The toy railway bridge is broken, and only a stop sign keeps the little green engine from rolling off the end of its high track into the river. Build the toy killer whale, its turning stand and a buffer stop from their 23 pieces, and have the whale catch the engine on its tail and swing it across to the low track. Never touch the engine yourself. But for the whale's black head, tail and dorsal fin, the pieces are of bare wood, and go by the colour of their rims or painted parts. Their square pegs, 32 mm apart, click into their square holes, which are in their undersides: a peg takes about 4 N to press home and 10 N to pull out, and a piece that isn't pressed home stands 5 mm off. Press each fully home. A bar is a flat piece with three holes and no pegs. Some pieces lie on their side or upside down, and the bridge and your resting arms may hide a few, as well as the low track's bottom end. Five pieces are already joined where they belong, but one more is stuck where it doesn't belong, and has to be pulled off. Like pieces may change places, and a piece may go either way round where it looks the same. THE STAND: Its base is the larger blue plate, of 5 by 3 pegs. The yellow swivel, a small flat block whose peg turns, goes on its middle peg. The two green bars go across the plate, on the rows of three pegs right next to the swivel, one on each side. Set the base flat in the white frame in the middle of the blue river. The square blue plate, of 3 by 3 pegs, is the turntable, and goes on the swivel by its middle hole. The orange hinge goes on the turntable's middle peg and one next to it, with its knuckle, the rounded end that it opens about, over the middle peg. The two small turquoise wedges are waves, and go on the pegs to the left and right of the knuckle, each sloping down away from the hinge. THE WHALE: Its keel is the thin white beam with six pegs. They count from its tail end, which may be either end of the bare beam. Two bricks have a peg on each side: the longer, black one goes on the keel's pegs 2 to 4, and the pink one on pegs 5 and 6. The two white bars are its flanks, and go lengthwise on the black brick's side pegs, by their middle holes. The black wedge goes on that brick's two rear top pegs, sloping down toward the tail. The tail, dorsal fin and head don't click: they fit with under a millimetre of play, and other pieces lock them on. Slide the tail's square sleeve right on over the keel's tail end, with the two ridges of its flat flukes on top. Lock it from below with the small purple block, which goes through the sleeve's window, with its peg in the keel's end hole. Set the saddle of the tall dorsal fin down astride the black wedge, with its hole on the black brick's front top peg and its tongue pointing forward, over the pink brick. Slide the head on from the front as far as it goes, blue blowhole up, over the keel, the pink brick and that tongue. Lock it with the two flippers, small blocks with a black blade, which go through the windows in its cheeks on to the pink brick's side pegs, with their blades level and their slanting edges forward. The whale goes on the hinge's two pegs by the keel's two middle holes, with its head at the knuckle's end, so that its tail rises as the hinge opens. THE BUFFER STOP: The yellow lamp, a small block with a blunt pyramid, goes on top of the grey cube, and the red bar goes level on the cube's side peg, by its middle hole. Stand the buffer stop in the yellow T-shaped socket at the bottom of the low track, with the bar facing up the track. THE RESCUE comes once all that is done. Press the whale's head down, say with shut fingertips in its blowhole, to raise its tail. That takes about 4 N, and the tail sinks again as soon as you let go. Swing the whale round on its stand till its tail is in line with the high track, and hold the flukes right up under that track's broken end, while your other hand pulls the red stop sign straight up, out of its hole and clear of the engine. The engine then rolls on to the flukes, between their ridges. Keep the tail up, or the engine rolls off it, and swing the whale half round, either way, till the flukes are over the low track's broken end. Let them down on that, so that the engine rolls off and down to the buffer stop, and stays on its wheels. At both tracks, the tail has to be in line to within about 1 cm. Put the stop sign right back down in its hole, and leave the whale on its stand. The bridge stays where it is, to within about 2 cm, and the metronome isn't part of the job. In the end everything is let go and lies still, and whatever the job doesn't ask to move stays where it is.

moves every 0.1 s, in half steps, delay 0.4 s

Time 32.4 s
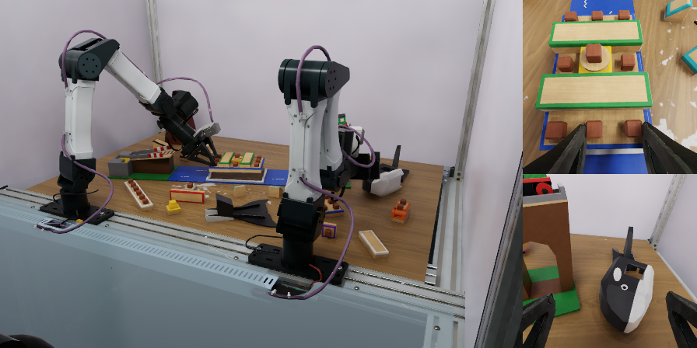C521 R565595524550516585587486452089 L463610562572569493489502401045

hold
L501500499
L501504499
L501508499
L503510497
L503510497
L503510497
L503510497
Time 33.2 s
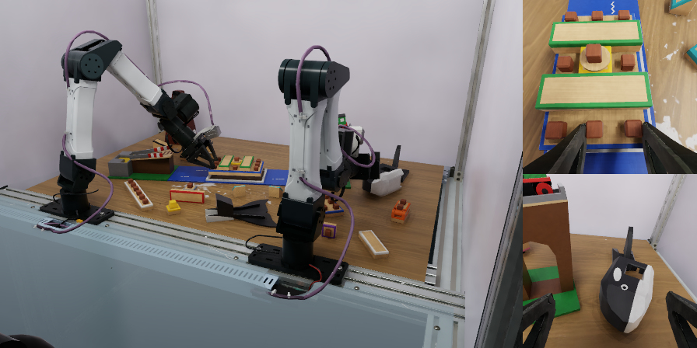C521 R565595524550516585587486452089 L463612562571571493490501401045

L503512497
L501512496
L499510496
L499508496
L497506497
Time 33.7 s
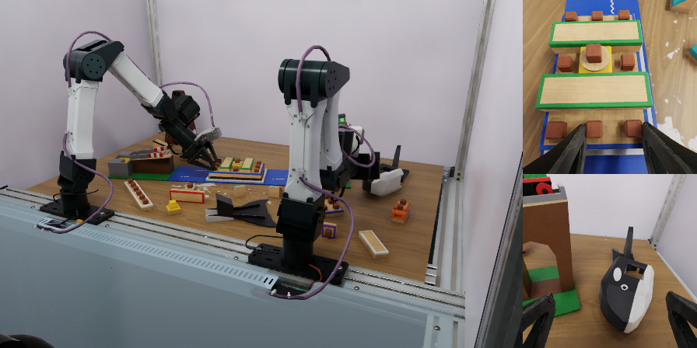C521 R565595524550516585587486452089 L463613562570571493490501401045

L497506497
hold
hold
hold
hold
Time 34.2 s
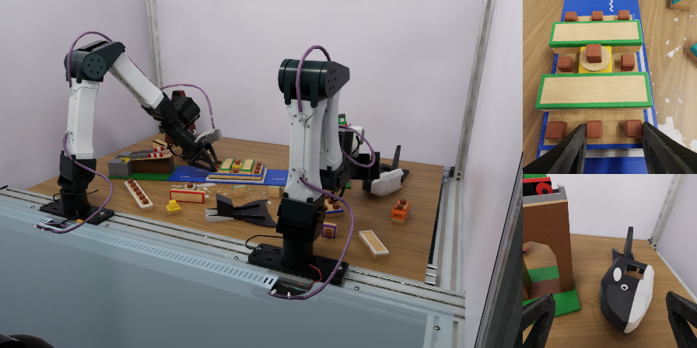C521 R565595524550516585587486452089 L463615562570571493489501401045

hold
hold
L499504499
L499506499497500500490
L499510499
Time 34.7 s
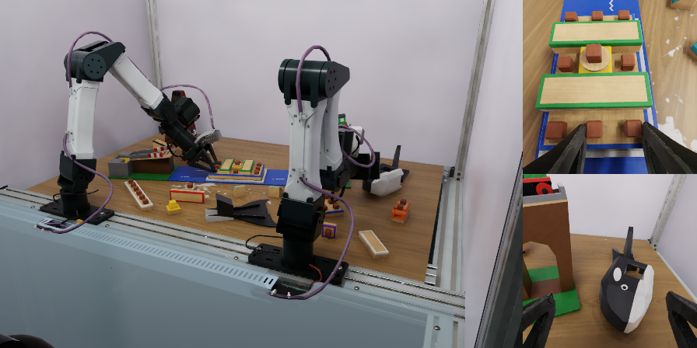C521 R565595524550516585587486452089 L463615562571570493490501401045

L499510499
L500508497
L500504497
hold
hold
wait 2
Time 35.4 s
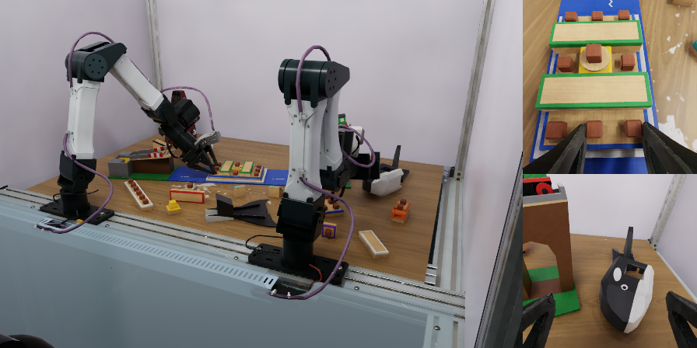C521 R565595524550516585587486452089 L463616561570571493490500401045

L496512499497500503490
L490520499499498504490
L496512501501500501490
L500502500501500499490
hold
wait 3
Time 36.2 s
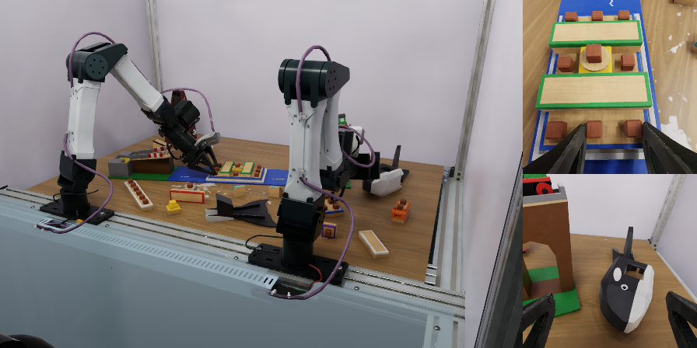C521 R565595524550516585587486452089 L463617562571570493490501401045

L500500500500500500523
L500500500500500500523
L500502500500500500519
L496504496
L494506494
L494506494
L482492496
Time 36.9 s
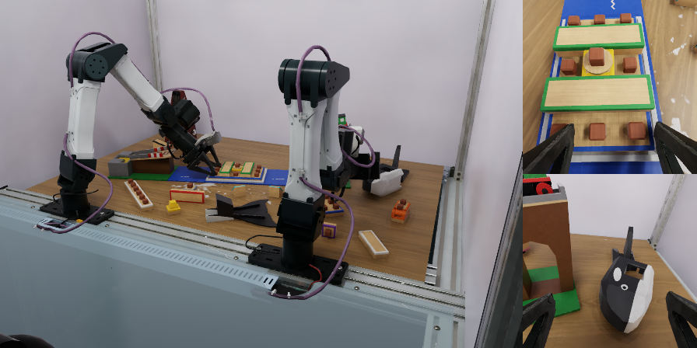C521 R565595524550516585587486452089 L464616562572569494490502401066

L469478498
L460456492496502504500
L456432485496502504500
L481416451493506507500
L508412421487508510500
L527416387480510517500
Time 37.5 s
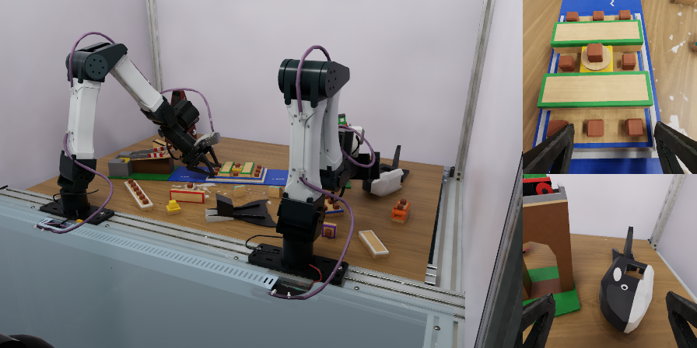C521 R565595524550516585587486452089 L462617562571570494490501400066

L534424362475508526500
L518434350474500539500
L500442346475494546500
L474452346481486554487
L454460346485482558487
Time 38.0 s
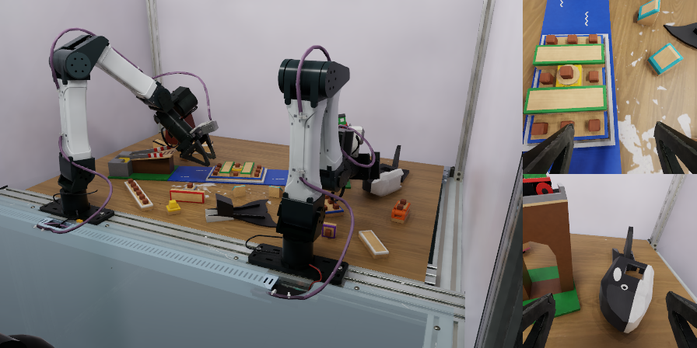C521 R565595524550516585587486452089 L462605550567572485484494401066

L426470358495474565491
L406476367504470571500
L383488397519458575500
L366498422533450577500
L381518479542436569500
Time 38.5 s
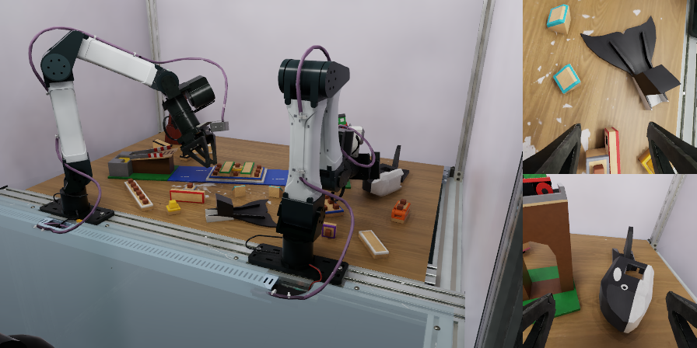C521 R565595524550516585587486452089 L466596519550582471481477404055

L401530524546428556500
L443546562540428536500
L471566575533434524500
L482576561523454517500
L495570548517470508500
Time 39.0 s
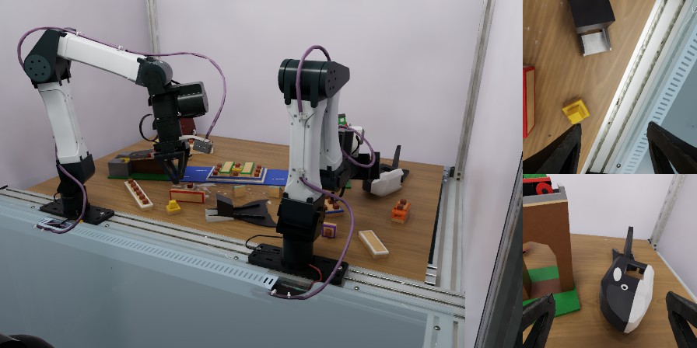C521 R565595524550516585587486452089 L447597491512598482505481402054

L505540532514484500500
L507516524511490497500
L506504523511494497500
L500502523511496500500
L496502521511496503500
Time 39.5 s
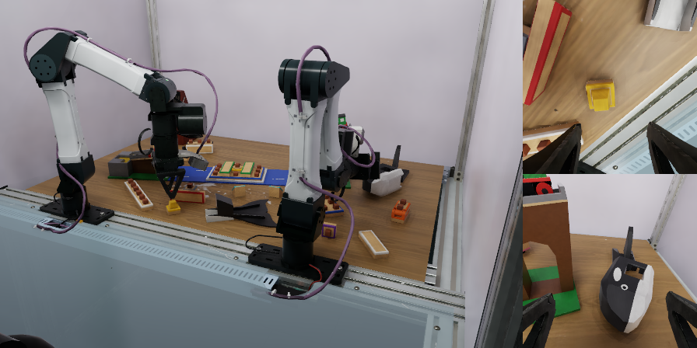C521 R565595524550516585587486452089 L441608498501600495536495407054

L493502521510496504500
L492502520510496504500
L492502514507498504500
L492502509504500504500
L492502503
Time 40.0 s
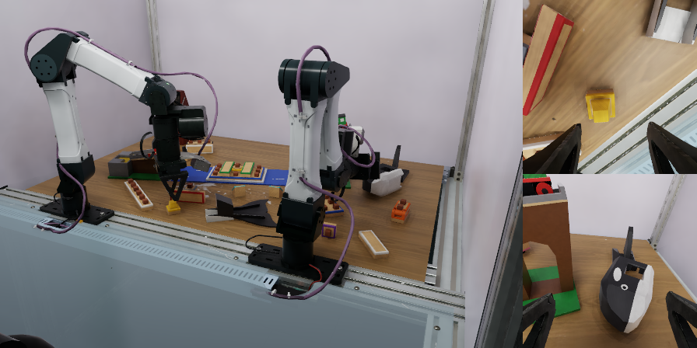C521 R565595524550516585587486452089 L443610499504600497537496407054

L494500500
L496500499
L496500499
hold
hold
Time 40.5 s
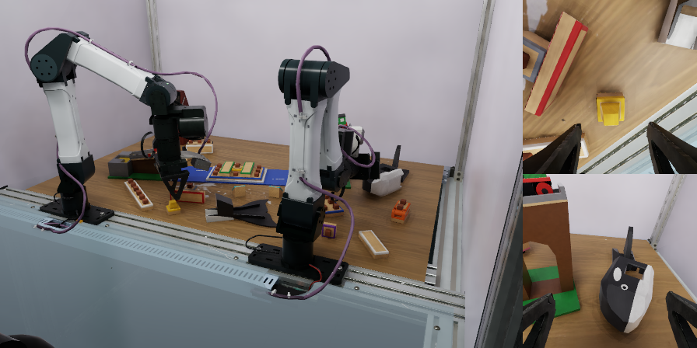C521 R565595524550516585587486452089 L443610501504600501539499408054

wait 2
L497512497499500501500
L491526494
L493538496
L497544494
L511534494
L520528494498500493500
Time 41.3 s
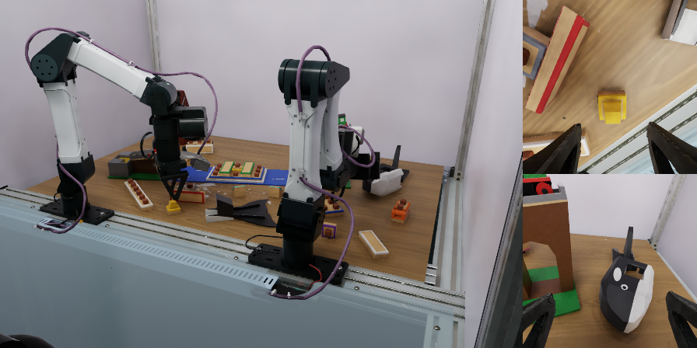C521 R565595524550516585587486452089 L442610501502600501539500408054

L521522495498500493500
L518522496498500493500
L516520496498500493500
L514520494498500493500
L516520496498500493500
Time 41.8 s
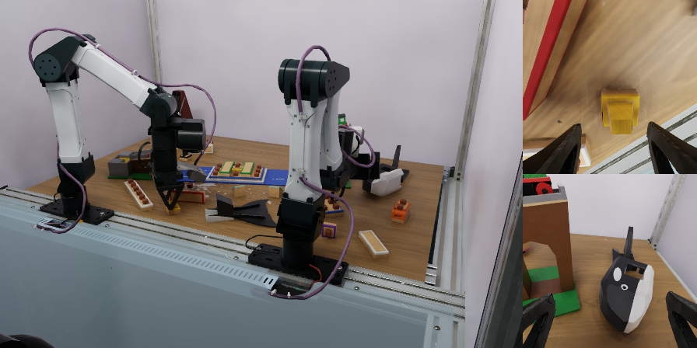C521 R565595524550516585587486452089 L439617501498600501539502408054

L516516496498500493500
L514512494498500493500
L514506494498500493500
L513502496
L513502496
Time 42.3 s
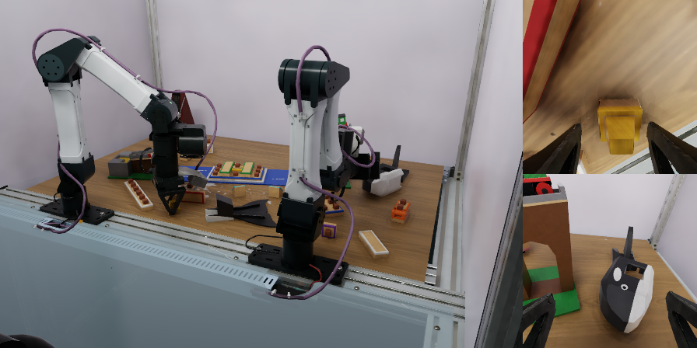C521 R565595524550516585587486452089 L439621501498600501539502408054

L510502496
L510502496
L507502496
L503500497
hold
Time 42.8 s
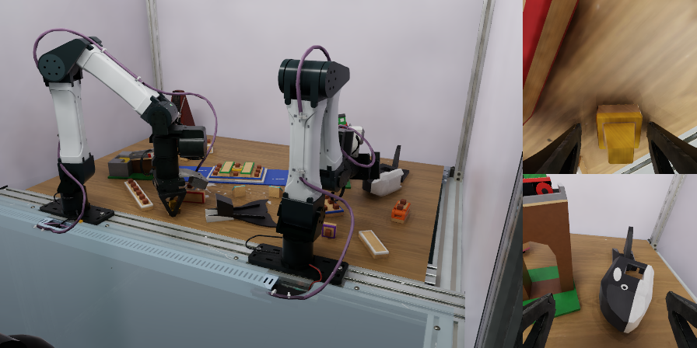C521 R565595524550516585587486452089 L440621501500600501539501408054

hold
hold
L499500499501498501464
L499500499501500501464
L500500500501500501477
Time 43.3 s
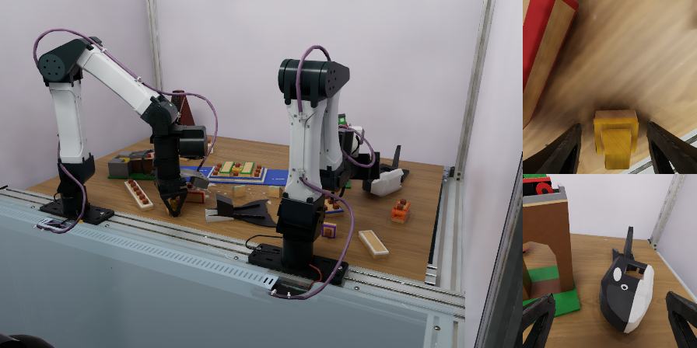C521 R565595524550516585587486452089 L441622501502600501539500408054

L500500500499500501488
L500500500499500501488
L500500500499500501488
L499482499
L499464501
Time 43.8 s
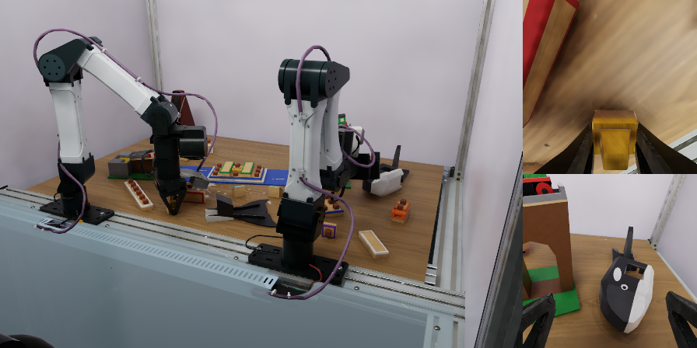C521 R565595524550516585587486452089 L441622501501600501539500408031

L500436500500494500490
L503410500500486497490
L503394503500466494490
L499386507500448494490
L500408528499430499490
L502430549499420501490
L508456569499412501490
L511472578499410501490
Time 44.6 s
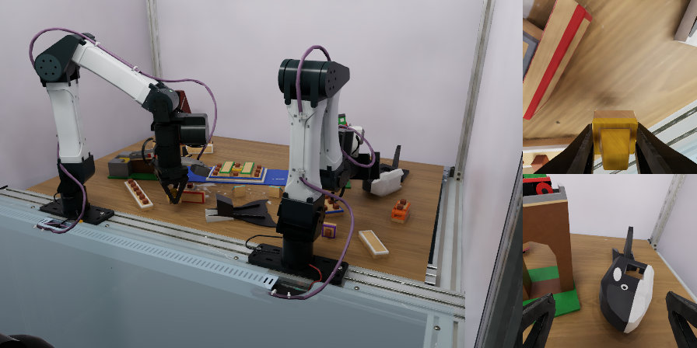C521 R565595524550516585587486452089 L443612501502600501547500411031

L518486576499416501490
L522492575497420500490
L523504570499430499490
L525516566500438497490
L520526545501458496490
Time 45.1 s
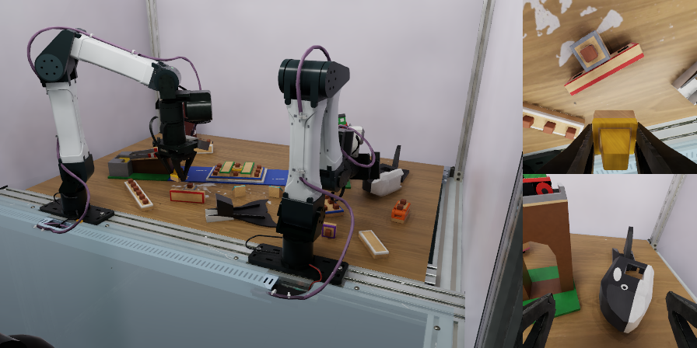C521 R565595524550516585587486452089 L445602511502600501582499442031

L520532528501474493490
L520520517503486491490
L511512511501492493490
L506504508501494496490
L503502508501494496490
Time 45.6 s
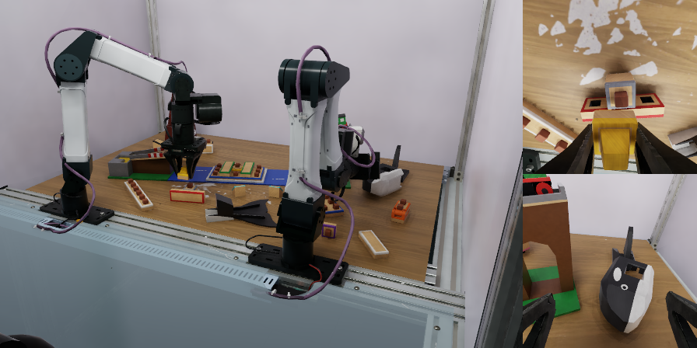C521 R565595524550516585587486452089 L447606522498600500597502477031

L500500508
L499500507
L499498507
L499498504
hold
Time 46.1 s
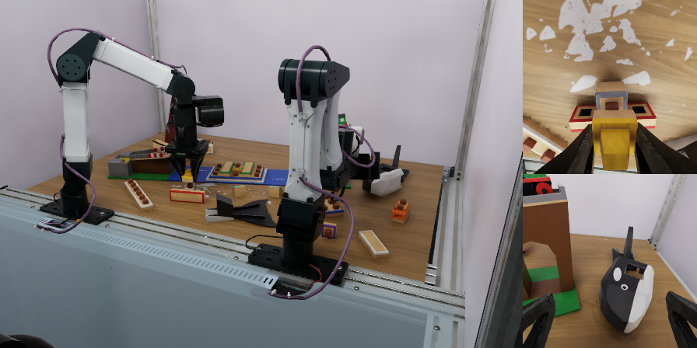C521 R565595524550516585587486452089 L449608522500600501598500480031

hold
L501494501
L501494501
L501494501
L500494500
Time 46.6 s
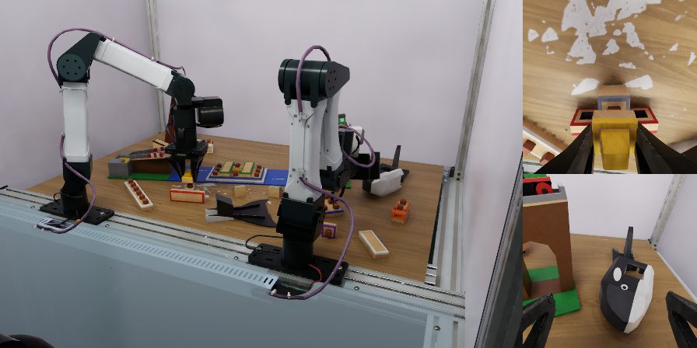C521 R565595524550516585587486452089 L449609523500600501598500482031

L501496499
L501496499
L500496500
hold
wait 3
L501502499
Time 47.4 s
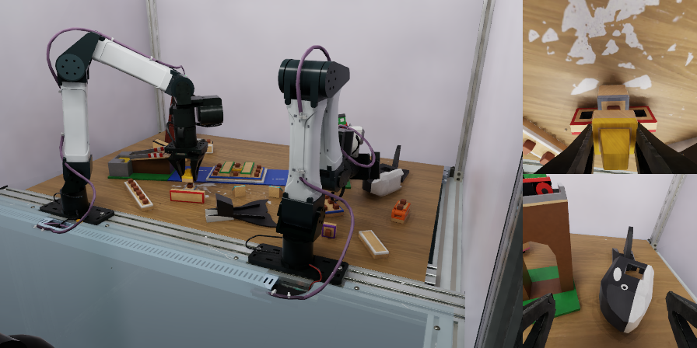C521 R565595524550516585587486452089 L449608523501600501598499482031

L501504499
L503508497500498500490
L503510497500496500490
L504512496
L503514494499496499490
L503514494
L501512496
L503508494
L503506494
L503506494
L500506494
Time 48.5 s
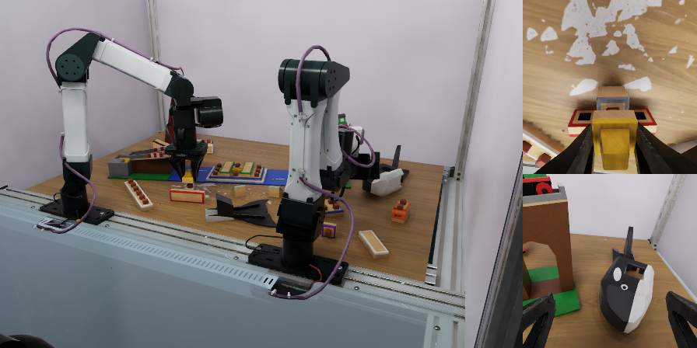C521 R565595524550516585587486452089 L449609523502600502599498485031

L501504496
L500504497
hold
hold
L499502499
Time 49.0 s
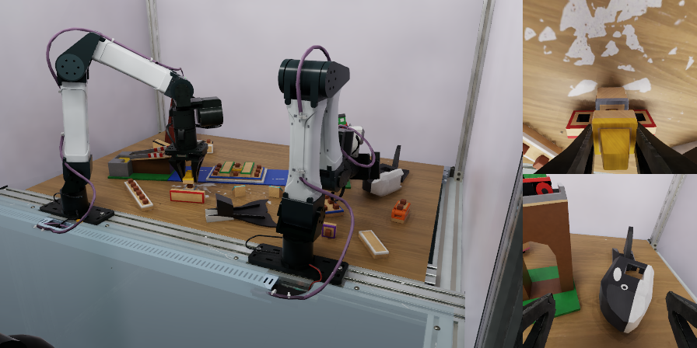C521 R565595524550516585587486452089 L449610523503600502599498485031

L500502497500498500490
hold
hold
hold
hold
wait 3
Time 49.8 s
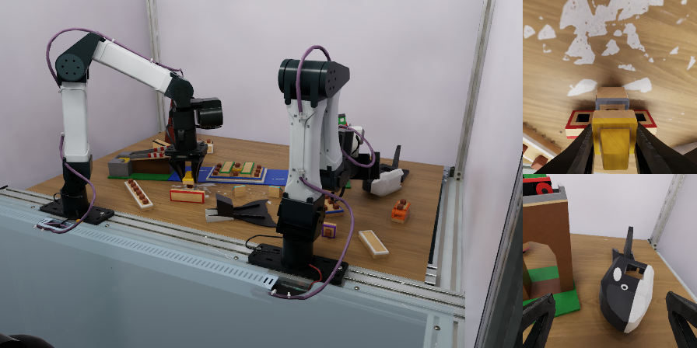C521 R565595524550516585587486452089 L449610523503600502599498486031

hold
L500504500499500501490
L499508499499500504490
L497512500
L496518499499500507490
L496516499499500507490
L497514500497500506490
L497510500
L497508500
L499508499
L499508499
L499508499
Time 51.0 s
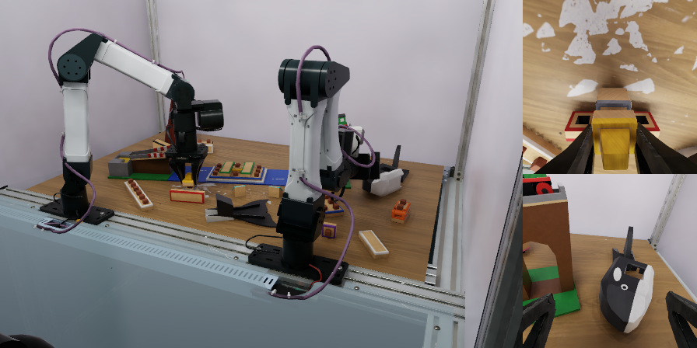C521 R565595524550516585587486452089 L449611523501600501599499486031

L500504500
hold
hold
hold
L496512501
L492522500
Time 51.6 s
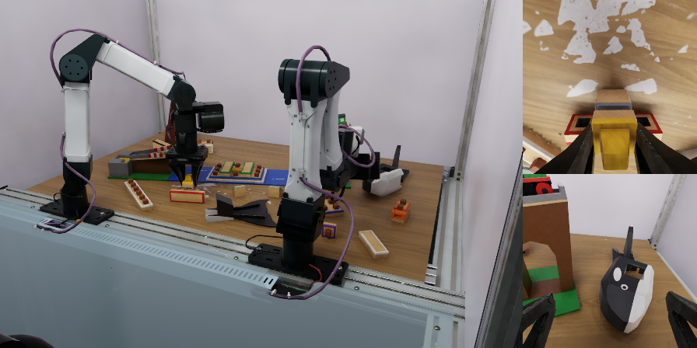C521 R565595524550516585587486452089 L449612523500600501599500486030

L487528499500500503490
L482532496499500507490
L482524496499500507490
L482524496499500507490
L482524496499500507490
L482524496499500507490
L493512499500500500490
L504498504503500494490
L504498504
L503500503
L503500503
L503500503
L504500504
L504500504
L503500503
L503500503
L504500501
L504500501
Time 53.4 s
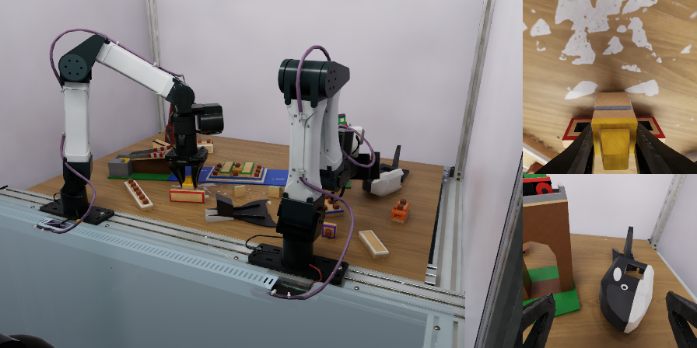C521 R565595524550516585587486452089 L449614523501600501599499486030

L504500501
L504500501
L504500501
L504482501
L504464501
L497438506
L493412510500496500490
L468392527500482500490
L435384543499468501490
L398388562497446506490
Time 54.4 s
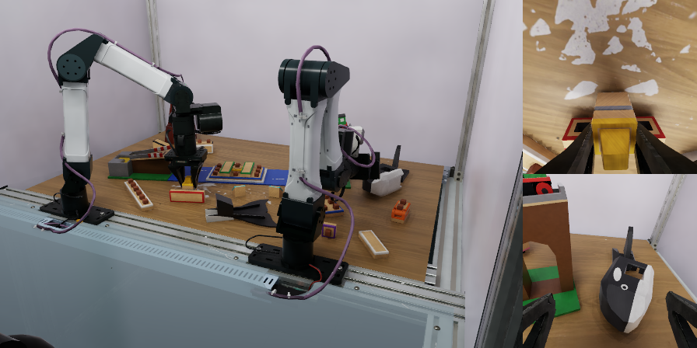C521 R565595524550516585587486452089 L449614523502600501599498486030

L378394568496430507490
L378404565494422509490
L381414559494418509490
L389426551493420507490
L396436547493424507490
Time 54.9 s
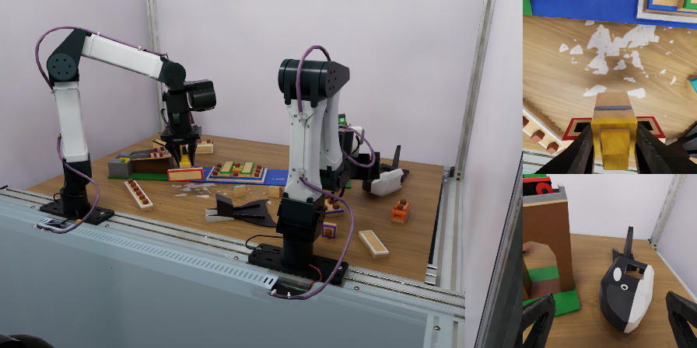C521 R565595524550516585587486452089 L445599531507600503600493503030

L397444545493424507490
L399450547494422506490
L393458552494418506490
L388466555496416504490
L383480562496414504490
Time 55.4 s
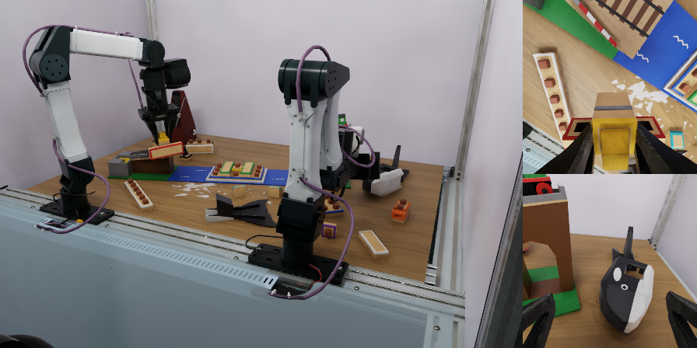C521 R565595524550516585587486452089 L427588547505600504586494550030

L381494568494414503490
L390508566493424504490
L399516566493434504490
L423524556497452503490
L438526549500464503490
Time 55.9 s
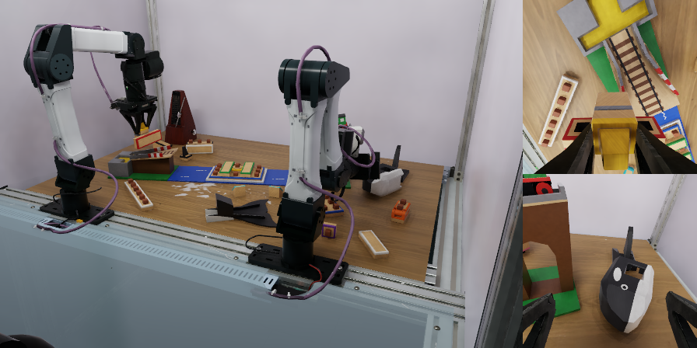C521 R565595524550516585587486452089 L407585561502600505549494587030

L464528532501478501490
L478534514500488503490
L487526499497494503490
L490514493494494503490
L491500494494494503490
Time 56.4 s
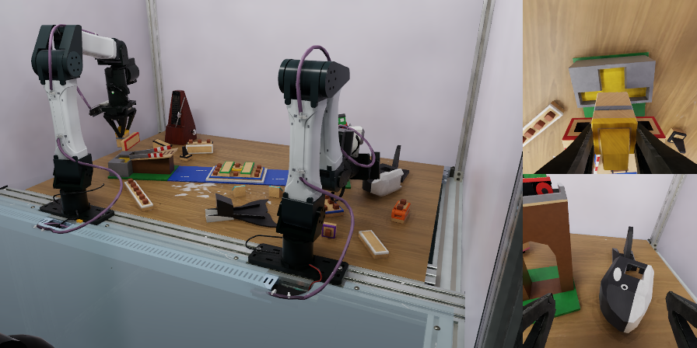C521 R565595524550516585587486452089 L390592573500600503515497599030

L490496493494496503490
L489496489494496503490
L490494487494496503490
L490494487494496503490
L493494490494498503490
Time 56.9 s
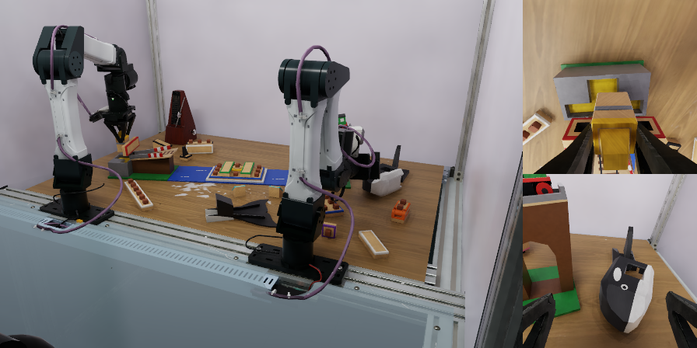C521 R565595524550516585587486452089 L390596575500600505512495599031

L494494492
L496494496
L497494500
L499494501
hold
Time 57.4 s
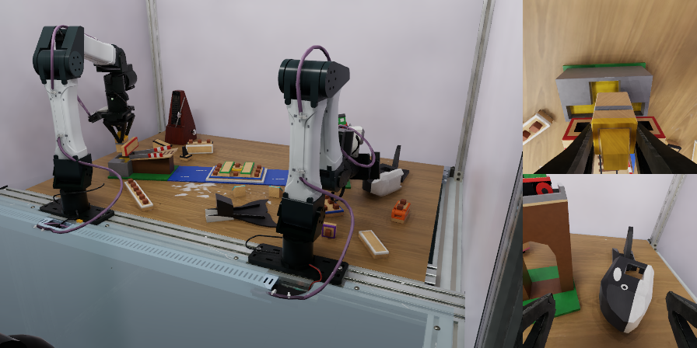C521 R565595524550516585587486452089 L389596575500600503511497599031

hold
hold
hold
hold
L501504501
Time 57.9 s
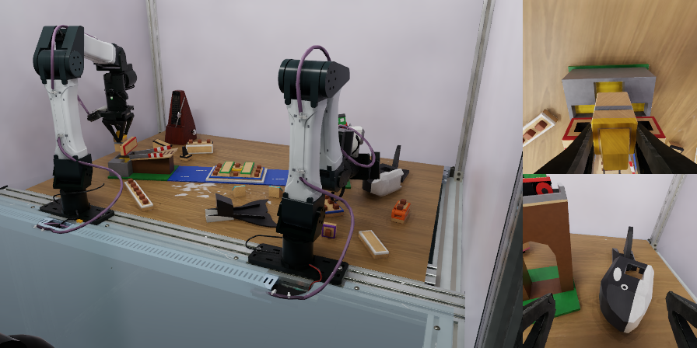C521 R565595524550516585587486452089 L388596574499600502511498599031

L503506500
L503508500
L504512499
L504514499
L504516496499500501490
L504516496
L504516493
L506516494
L506516494
L506516494
L506516494
L504514496
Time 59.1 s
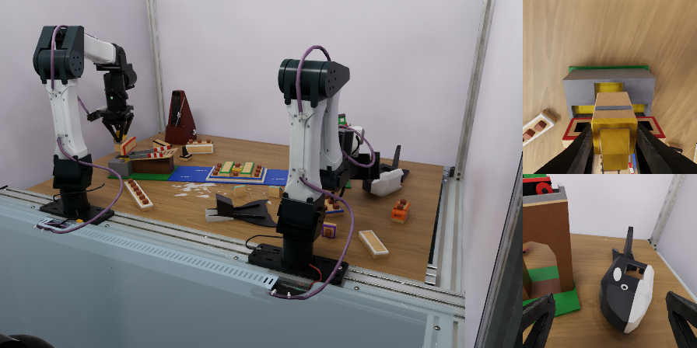C521 R565595524550516585587486452089 L388595574499600502510498600031

L504508499
L503504503
hold
hold
hold
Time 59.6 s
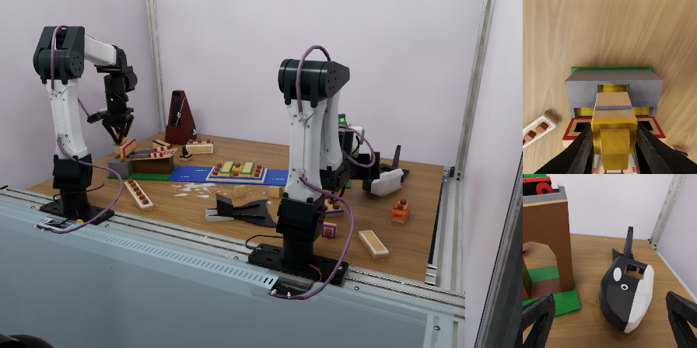C521 R565595524550516585587486452089 L388597573498600501510500600031

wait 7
L499504499
L499506499497500500490
L500510500
L501512499494502500490
L503508500
L503504500
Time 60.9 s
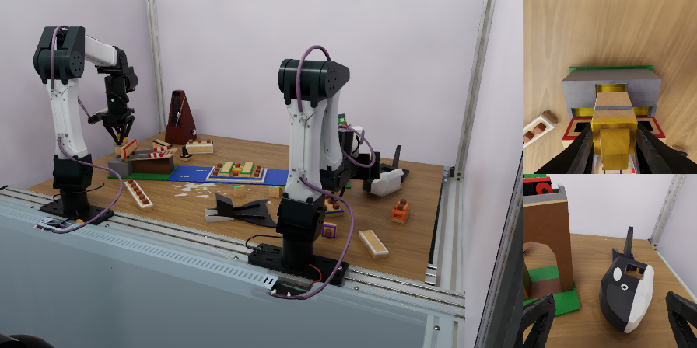C521 R565595524550516585587486452089 L388598573498600501510499599031

hold
L501496501
L501496501
L503496503
L503496503
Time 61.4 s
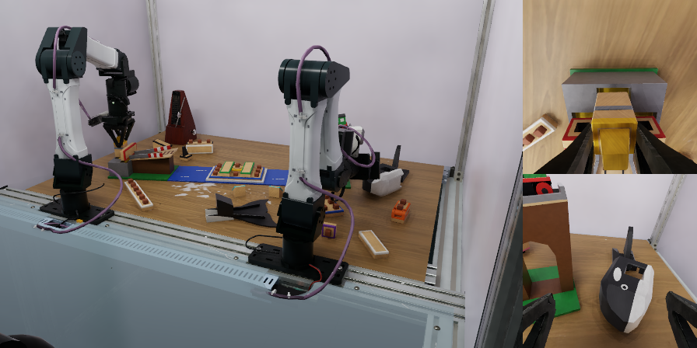C521 R565595524550516585587486452089 L388600573497600498510502599031

L501496501
L501496501
L501496501
L501496501
L501496501
L501496501
L501496501
L501498501
L503502503503500500490
L501508504504498499490
L500512503
L500518500
L501522499504498499490
L501522499
L500518497
L501512496
L503506497
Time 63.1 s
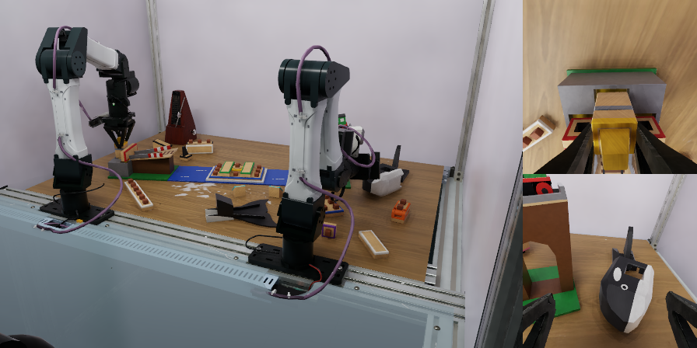C521 R565595524550516585587486452089 L388601574498600499511501599031

L503504500
hold
hold
hold
hold
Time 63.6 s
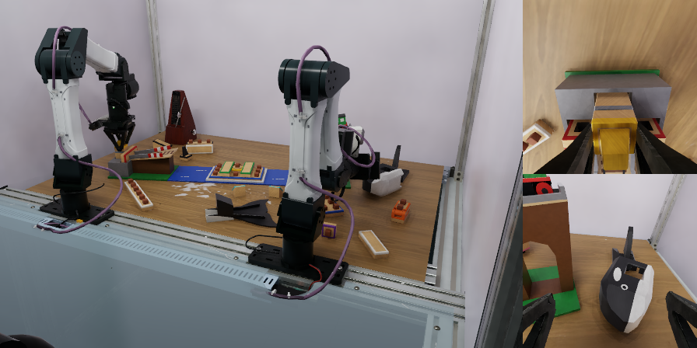C521 R565595524550516585587486452089 L388603573498600500511500599031

hold
hold
hold
hold
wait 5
L500504500500500500523
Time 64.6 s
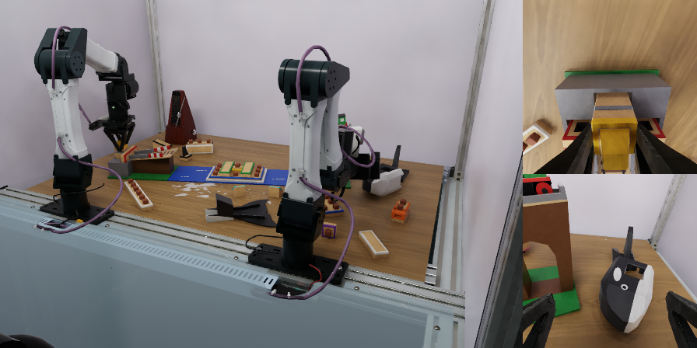C521 R565595524550516585587486452089 L388603573498600501510499599031

L500502500500500500523
L500502500500500500519
L499496499
L497494497
L499494496
R487492496490498502500 L499476496
R473486490483496503500 L500458497
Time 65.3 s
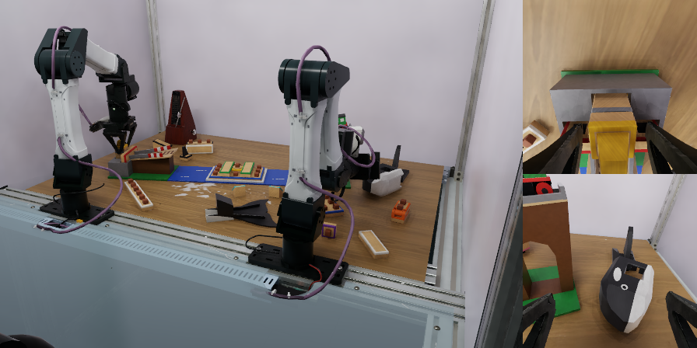C521 R565595524550516585587486452089 L389604574499600502509498600052

R463478483466492506500 L500432497
R455478484451486508500 L501412496
R455500481427484515500 L504404484
R450526477408482520500 L504404473
R440560467391478525500 L504416462
R433574454382476527500 L501424459
